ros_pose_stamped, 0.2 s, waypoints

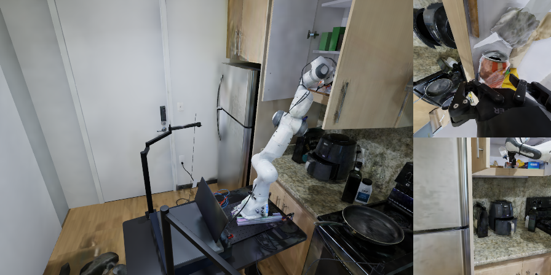R 674 8 690, 57 -46 -67, 71 -14 70, 85. Camera -820 -911 1013, 38 83 -41, 91 -41 0
pose: {position: {x: 0.6740, y: 0.0075, z: 0.6901}, orientation: {x: 0.746, y: 0.529, z: 0.109, w: 0.389}}
gripper: {position: 0.0854}

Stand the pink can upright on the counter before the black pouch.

pose: {position: {x: 0.6798, y: 0.0124, z: 0.6840}, orientation: {x: 0.739, y: 0.539, z: 0.114, w: 0.387}}
gripper: {position: 0.0440}
